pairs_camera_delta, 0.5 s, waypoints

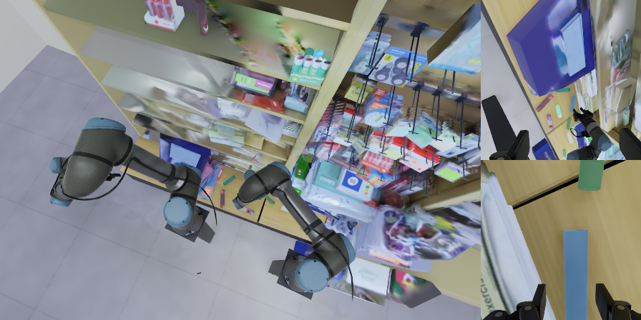R 98 157 1879, 13 22 97, -63 77 -9, 54. L -628 42 1371, 58 4 81, 45 -85 -27, 88. Camera 1875, 0 -37 -93

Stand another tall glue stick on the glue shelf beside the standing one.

R: position x=+16 y=+31 z=+47 rotation rx=+0.0 ry=-0.2 rz=-0.5 grip=+1 | L: position x=+0 y=+0 z=+0
